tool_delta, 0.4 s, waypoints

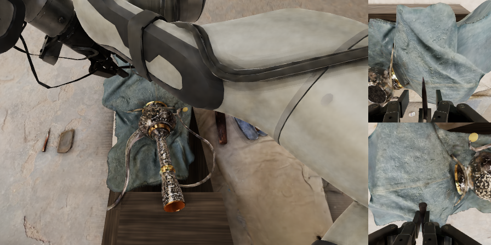R -136 489 380, -21 98 0, -2 0 -100, 10. L -182 496 377, 50 86 -1, 2 0 100, 45. Camera 872, -4 92 39, 100 4 0

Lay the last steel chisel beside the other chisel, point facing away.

R498501500500500500491 L500501499500500499499
